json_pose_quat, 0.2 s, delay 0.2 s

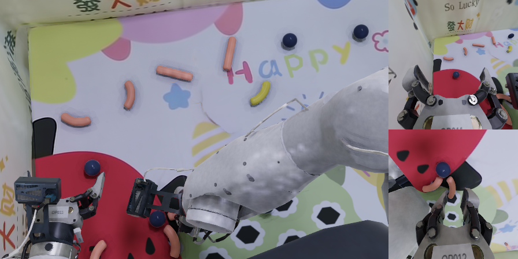R 273 48 57, 11 23 -97, 92 -38 1, 33. L 356 248 183, 95 -14 -26, -15 -99 -2, 126. Camera 116 50 1042, 31 -5 -95, -15 -99 0
{"right": {"position": [0.273, 0.048, 0.057], "rotation": [0.066, -0.824, -0.552, -0.111], "gripper": 0.033}, "left": {"position": [0.356, 0.248, 0.183], "rotation": [0.038, 0.793, -0.065, 0.605], "gripper": 0.126}}

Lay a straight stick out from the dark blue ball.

{"right": {"position": [0.292, 0.047, 0.082], "rotation": [0.059, -0.820, -0.553, -0.139], "gripper": 0.042}}
